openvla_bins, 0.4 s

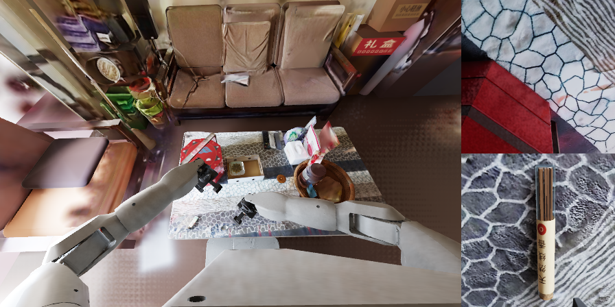R 96 332 847, 3 52 85, -74 -57 37, 35. L -131 169 824, 1 52 86, -64 66 -39, 86. Base. Camera 997, -2 -52 -86

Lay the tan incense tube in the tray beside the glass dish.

131 137 159 131 129 129 103 128 128 128 128 128 128 244 128 128 128
